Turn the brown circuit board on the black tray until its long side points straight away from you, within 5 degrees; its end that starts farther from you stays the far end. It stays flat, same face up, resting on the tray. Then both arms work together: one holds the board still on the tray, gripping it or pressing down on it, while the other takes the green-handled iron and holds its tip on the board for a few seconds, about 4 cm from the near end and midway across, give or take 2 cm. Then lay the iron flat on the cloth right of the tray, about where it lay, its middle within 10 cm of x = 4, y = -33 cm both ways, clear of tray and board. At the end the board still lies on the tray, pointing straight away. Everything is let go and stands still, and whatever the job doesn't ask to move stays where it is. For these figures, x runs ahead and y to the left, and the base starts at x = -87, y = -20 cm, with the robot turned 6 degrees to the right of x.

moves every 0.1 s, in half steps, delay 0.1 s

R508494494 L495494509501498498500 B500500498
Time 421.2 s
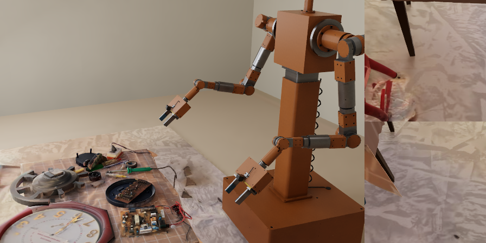C520 R475705807428566476469501595088e600669852 L552719627431568475469503595089e679672665 E500545

R520492490501500496500 L497494522504496493500
R535480476502502492500 L488482542508496490500
R547470465503502490500 L479472556508494488500
R559460454503502490500 L471460570511492485500
R567452450504504489500 L465454581513490481500
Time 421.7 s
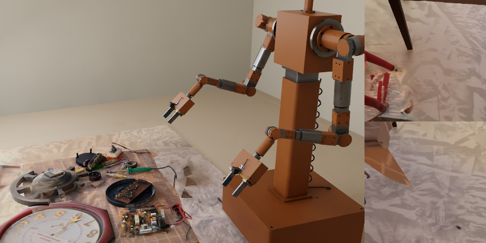C520 R484697800432570479471500596088e601670846 L548713637440576475464503593089e667671671 E500545

R568448447502504488500 L464450583513490481500
R569450445502502488500 L461448586514492483500
R567448444504502489500 L464452585512492483500
R569448445504504489500 L464452585513492481500
R569448445502504488500 L462448589514492482500
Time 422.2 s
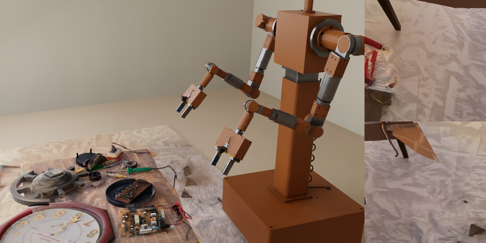C520 R503684786440579484474500596088e603668830 L538698657456587478456501590089e642664685 E500545

R569448445502502488500 L461446586513490481500
R569450445502502488500 L463448587513492481500
R569448445502502488500 L464448585512492483500
R560452450502502488500 L468454578511492485500e427444518
R550460457502502492500 L474462567509494484500e438450503
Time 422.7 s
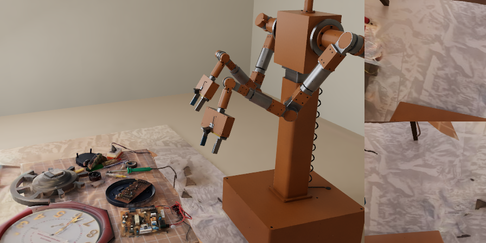C520 R521670773449585487476500597088e602664814 L528684678473595484448500586089e620651695 E500545

R538472468502502494500 L483472547506498489500
R523484480 L489482532504498493500
R511494491 L498494520
R505500497 L503502511e499500491
R504502501 L506504508e501504490
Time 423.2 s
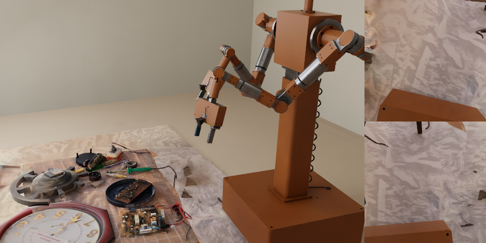C520 R526665768451586489477499597088e602661806 L525680684478597486446501584089e611643696 E500545

R504504501 L506506506
R504504501 L506506508
R504504501 L506504508
L504502506
L503504503
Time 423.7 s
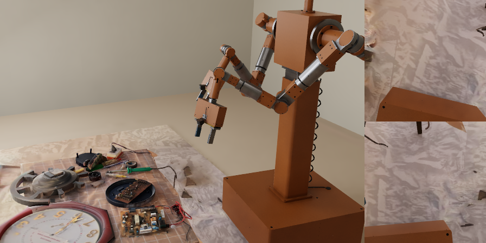C520 R526665768451586489477499597088e602661806 L525680684479597486446501584089e611644695 E500545

L501502503
hold
B505500501
B510500502
B515501502
B518501502
B519501502
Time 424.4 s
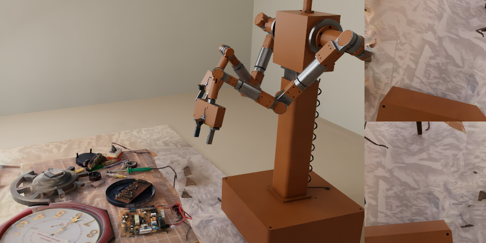C520 R523665767451586489477499597088e599661805 L523681683479597486446501584089e609644694 E500545

B519501503
B519501503
B519501503
B518501503
B518501502
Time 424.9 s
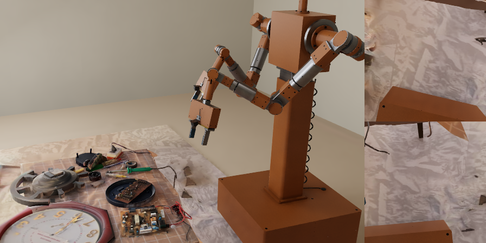C520 R517665764451586488476499597088e593661803 L518681680479597485446501584089e603644692 E500545

B518501502
B519501503
B519502503
B519502503
B519502503
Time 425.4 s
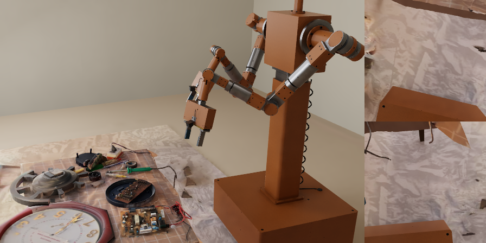C520 R512665761451586488476499597088e587661801 L512681678479597485445501584089e598644689 E500545

B518501503
B518501502
B518501502
B519501502
B519501503
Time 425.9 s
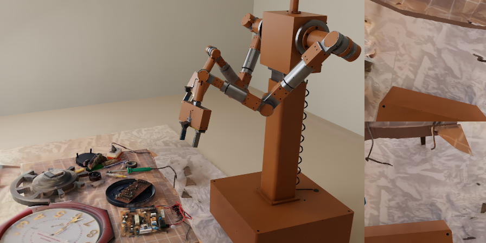C520 R506665758451586488475499597088e581661798 L507681675479597485445501583089e593644687 E500545

B519501503
B519501503
B519502503
B519502502
B518502502
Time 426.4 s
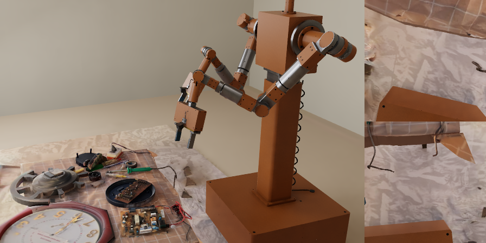C520 R500665755451586488474499597088e575661795 L502681672480597485444501583089e587644684 E500545

B518501503
B518501503
B519501503
B519501502
B519501502
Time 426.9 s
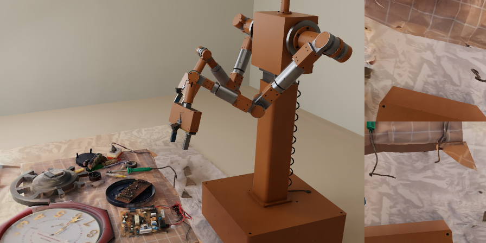C520 R494665752451586487474499596088e569661793 L497681668480597485443501582089e582644682 E500545

B519501502
B519501503
B518501503
B518502503
B518502503
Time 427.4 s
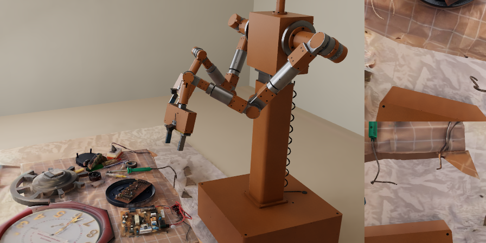C520 R489665749451586487473499596088e563661790 L492681665480597485443501582089e577644679 E500545

B519502502
B519501503
B519501503
B519501503
B519501502
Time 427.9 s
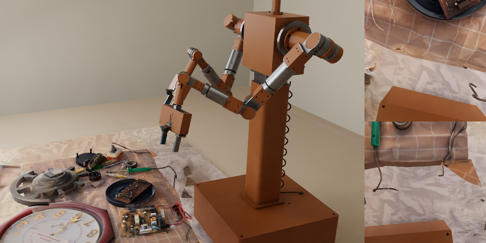C520 R483665746452586487472499596088e557661788 L487681662480597485442501582089e572644677 E500545

B519501502
B518501503
B518501503
B518501503
B519501503
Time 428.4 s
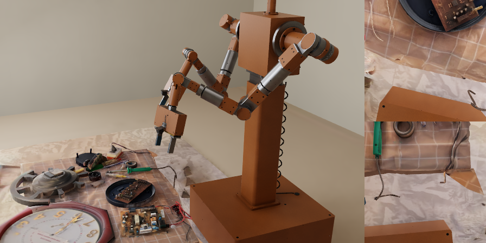C520 R477665743452586486472499596088e552661785 L481681659480597485442501581089e566644674 E500545

B519502502
B519502502
B519502502
B519501503
B518501503
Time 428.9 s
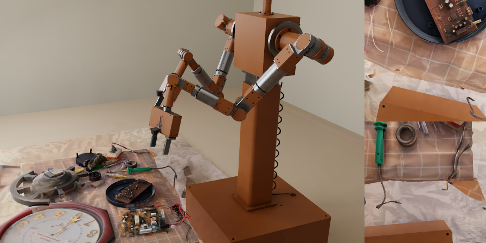C520 R472665740452586486471499596088e546661782 L476681656480597484441501581089e561644671 E500545

B518501503
B518501503
B519501502
B519501502
B519501503
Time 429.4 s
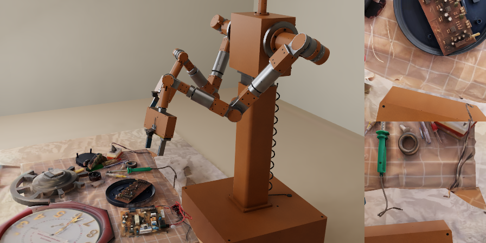C520 R466665736452586486471499596088e540661779 L471681653480597484441501581089e556644669 E500545

B519501503
B519501503
B518501502
B518502502
B518502503
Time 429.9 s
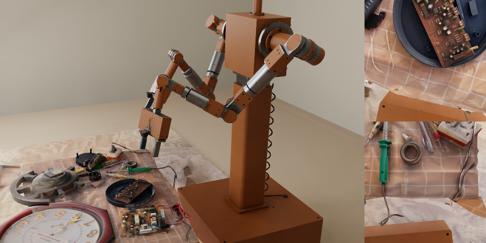C520 R460665733452586485470499595088e534661777 L466681650480597484440501580089e551644666 E500545

B519502503
B519501503
B519501502
B519501503
B519501503
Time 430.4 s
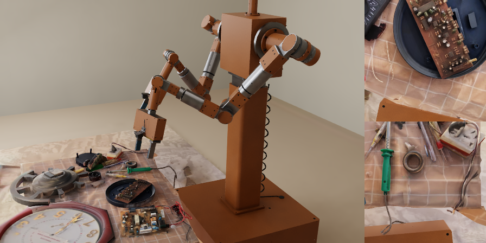C520 R455665730452586485470499595088e528661774 L461681646480597484440501580089e546644663 E500545

B519501502
B519501503
B518501503
B518501503
B518501503
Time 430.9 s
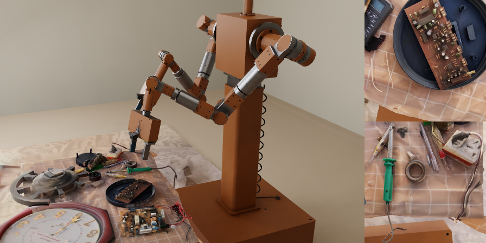C520 R449665726452586485469499595088e522661771 L456681643480597484439501579089e541644661 E500545

B519501502
B519502502
B519502503
B519502503
B518501503
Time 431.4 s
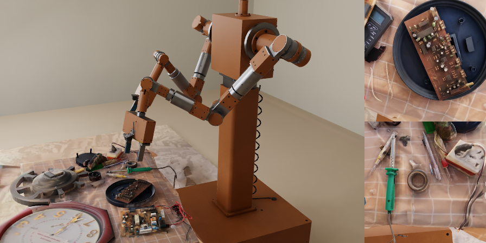C520 R444665723452586485468499595088e516661768 L451681639481597484439501579089e535644658 E500545

B518501503
B518501502
B519501502
B519501502
B519501503
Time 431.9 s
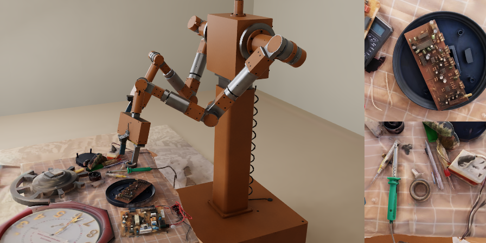C520 R438665720452586484468499595088e511661765 L446681636481597484438501579089e531644655 E500545

B519501503
B514501502
B509501501
hold
hold
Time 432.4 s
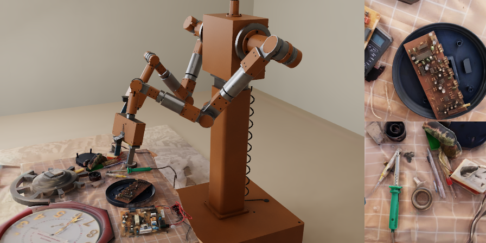C520 R434665717452586484467499595088e507661763 L443681634481597484438501578089e527644654 E500545

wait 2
L497514497500494500500e501500503
L495552491503478497500e501498513
L498598490507464494500e502496525
L507628499508458492500e504496530
L520638515509460491500e505494533
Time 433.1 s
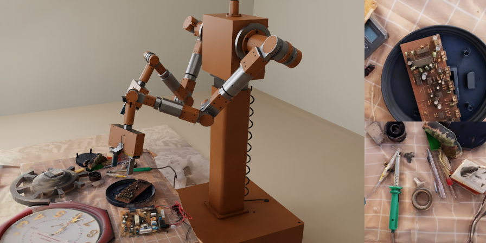C520 R434665717452586484467499595088e506661763 L442699632487598484421500561089e527643657 E500545

L525620527510468491500e504494530
L520574524507480494500e503496519
L510528513501492498500e501498507
L501504503
hold
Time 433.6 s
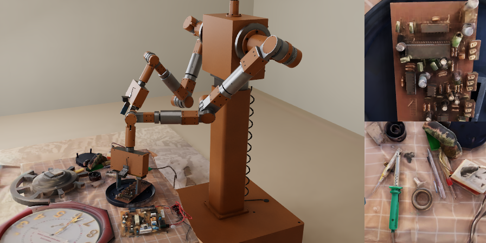C520 R434665717452586484467499595088e506661763 L446717636494599486412501548089e528642662 E500545

hold
hold
L498504499500500500493
L498508499500500500493
L498508499
L497508501e501510474
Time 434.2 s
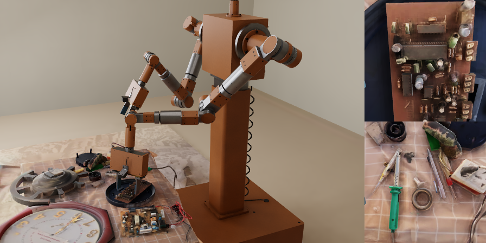C520 R434665717452586484467499595088e506661763 L445718636493599486412501548083e528643661 E500545

L497508501e502512470
L498506495
L501508498
L498508499
L498508499e499506478
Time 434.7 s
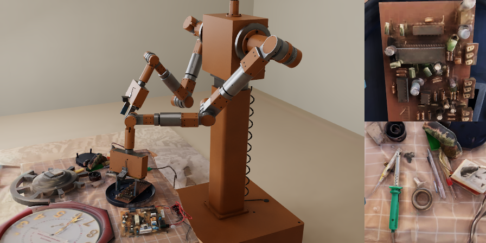C520 R434665717452586484467499595088e506661763 L445720637493599486412501548083e528644657 E500545

L500508500e501508474
L499508497
L499510497
L500508500
L500506500
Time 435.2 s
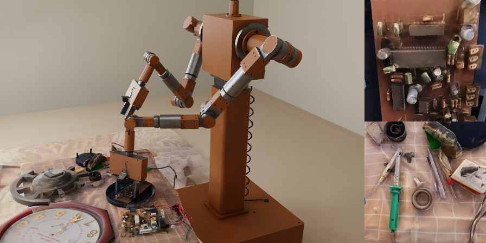C520 R434665717452586484467499595088e506661763 L445722637493599486412501548083e528645653 E500545

L500508500e501504478
L501508498e500506476
L501508494
L501508498
L500508500
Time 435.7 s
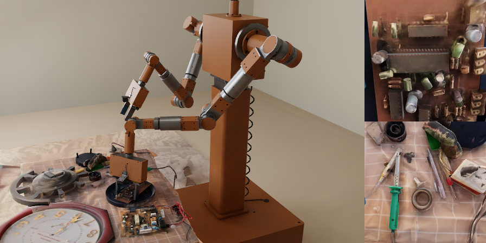C520 R434665717452586484467499595088e506661763 L445724637493599486412501548083e528645651 E500545

L500504500503500499475
L500500500503500499475
L498500499500500500485
L500500500500500500488
L500498500500500500488
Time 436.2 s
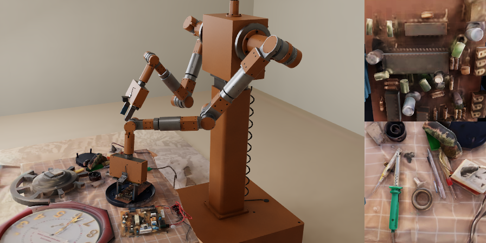C520 R434665717452586484467499595088e506661763 L444725637494599487412500548071e528645650 E500545

L500500500500500500488
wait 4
L498494499500502500490
L498490499
L496490505500514500490
L490492507499526502490
L490494507499528502490
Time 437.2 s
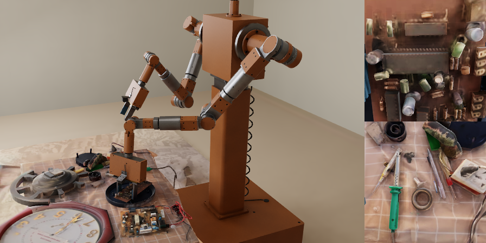C520 R434665717452586484467499595088e506661763 L443723637492599488418500557071e528645649 E500545

L492498508500528500490e499502478
L493500506500518500490e498500475
L493500501498516499490
L492498503498520499490
L492496503500520500490
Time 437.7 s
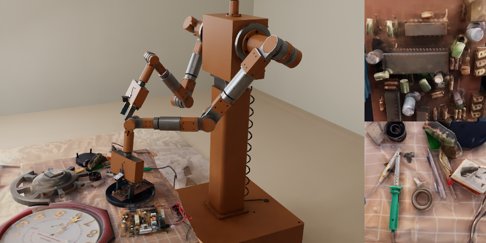C520 R434665717452586484467499595088e506661763 L441723639490599489431501572071e528646646 E500545

L495498502500512500490
L495498502500512500490
L494498504500518500490
L494498504499520502490
L496500505499514502490e501502483
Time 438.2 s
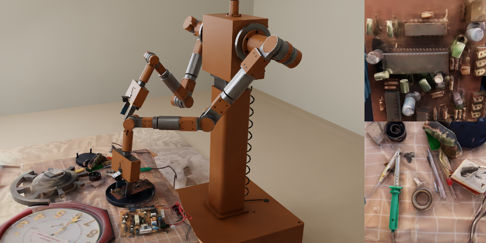C520 R434665717452586484467499595088e506661763 L440722640488599491444501583071e527645644 E500545

L494500504500512500490e497498483
L493498501500518500490
L494496504500520500490
L496498505500514500490
L495498502500512500490
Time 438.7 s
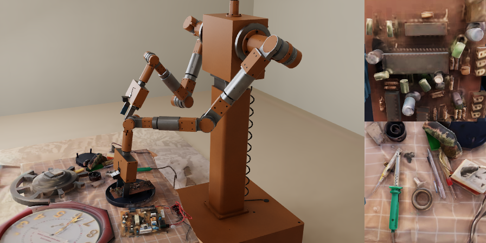C520 R434665717452586484467499595088e506661763 L439722642487599493456501590071e527645642 E500545

L494498504500514500490
L495500502500508500490
L498500499
hold
hold
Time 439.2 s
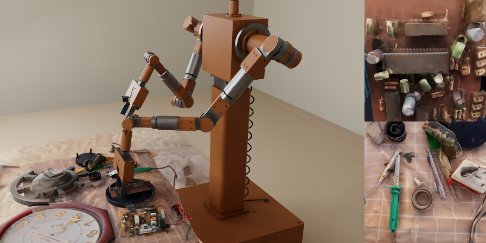C520 R434665717452586484467499595088e506661763 L437722642487599494462501593071e526644641 E500545

hold
L500502500
L500506500
L500508500
L500506500
L500506500
L500508500
L500506500
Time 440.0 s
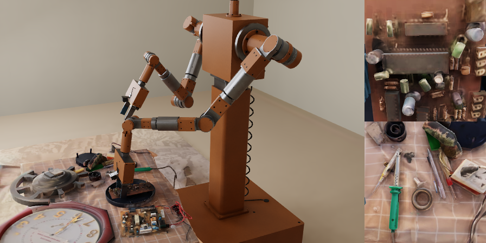C520 R434665717452586484467499595088e506661763 L437724642487599494462501593071e526644641 E500545

L500506500
L500508500
L502506501
L502506501
L500508500
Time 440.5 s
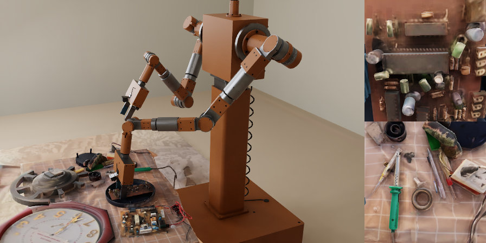C520 R434665717452586484467499594088e506661763 L437725642486599494463501593071e526644641 E500545

L500500500
L500500500
hold
L503500499
L502498501
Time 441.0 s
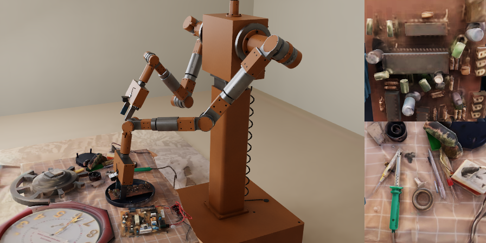C520 R434665717452586484467499594088e507661763 L437725642486599494462500593071e526644641 E500545

hold
L500500500
L500502500
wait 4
R498508495e501500503
R497536483501504503500e510508513
R499570469504508506500e525518528
R510604458503506508500e535524540
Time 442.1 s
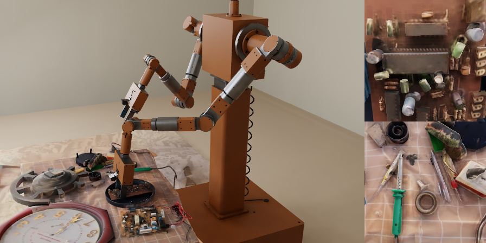C520 R434673712450585486470499595088e510663766 L437725642486599494462500593071e526644641 E500545

R526628452500504509500e544526548
R547648453501502507500e549526552
R562648453498498504500e546520549
R569636467497498503500e542516547
R565610481497496501500e533512539
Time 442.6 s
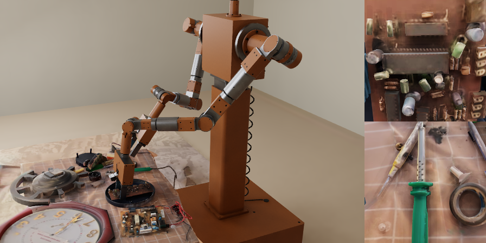C520 R445709699444581484472499596088e520668777 L437725642486599494462500593071e526644641 E500545

R544568489e520506524
R520526500e509502509
R503504499
R500500500
hold
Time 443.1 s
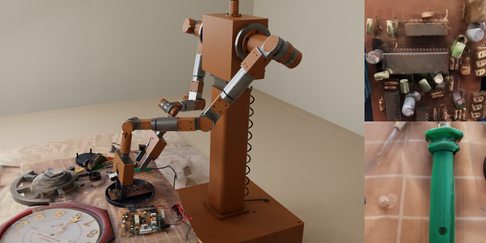C520 R452718698445582483470499595088e524669781 L437725642486599494462500593071e526644641 E500545

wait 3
R499504502498502499460
R498506504498502499460
R498506505500502500460
R498508505500502500470
R498506504498502499483
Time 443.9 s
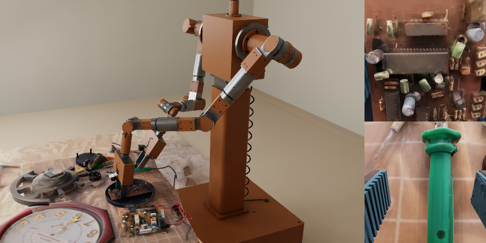C520 R451719699444581483472500596042e524669781 L437725642486599494462500593071e526644641 E500545

R498506504500502500494
R498506504
R500506504
R500506504498502499500
R498508505
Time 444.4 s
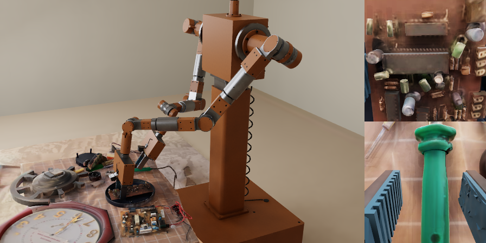C520 R450720700444581484473501596037e524670782 L437725642486599494462500593071e526644641 E500545

R498506504
R499506502
R500508500
R500508500
R500508500
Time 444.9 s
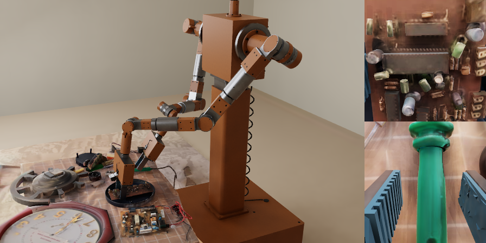C520 R450722700444581484473501596037e524670783 L437725642486599494462500593071e526644641 E500545

R502508501
R502504501
R500506500
R500508500
R500508500
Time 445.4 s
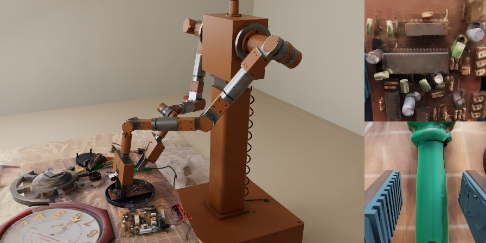C520 R450724700444581484474501596037e524670783 L437725642486599494462500593071e526644641 E500545

R500508500
R500506500
R500506500
R500508500
R500506500
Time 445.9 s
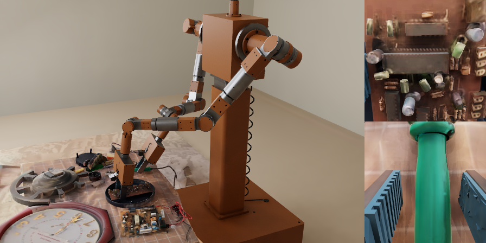C520 R450726700444582484474501596037e524670783 L437725642486599494462500593071e526644641 E500545

R500506500
R500508500
R500500500
R500500500
R499502502
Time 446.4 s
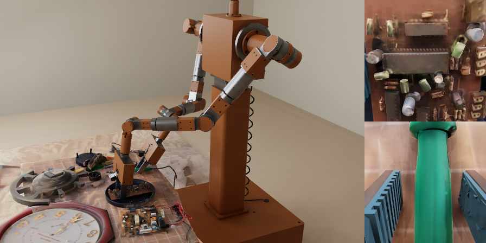C520 R450727700444581484473501596037e524670783 L437725642486599494462501593071e525644641 E500545

R502498501
R502498501
R501498503
hold
R500498500
R500498500500500500463
R500500500500500500463
R500500500500500500473
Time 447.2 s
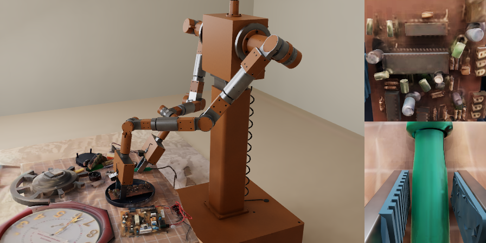C520 R450727701444581484474501596020e524670784 L437725642486599494462501593071e525644641 E500545

R500500500500500500481
R500500500500500500481
R500500500500500500481
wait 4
R502486501
R503474499502498501490
R510464498503488499490
R514458498502480496490
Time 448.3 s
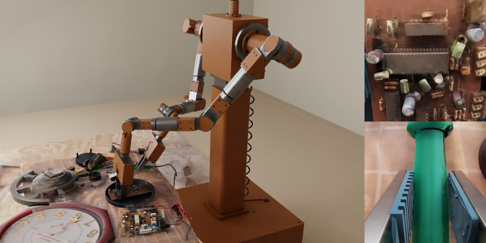C520 R451722701445582483470500595020e523670785 L437725642486599494462501593071e525644641 E500545

R518466499502474495490
R522474499502468495490
R521480496503468493490
R520480494507468490490
R515478491509468491490
